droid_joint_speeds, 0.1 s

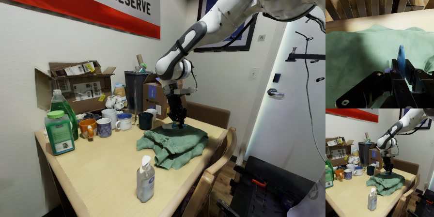R joints -23 30 12 -105 -8 105 -2, 492 -113 130, -49 7 -87, 12 99 2, 11. Camera 189 407 424, 61 -72 -33, -75 -66 5

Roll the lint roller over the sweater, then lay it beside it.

[-0.12, 0.06, -0.15, 0.11, -0.06, -0.03, -0.25, 1.00]
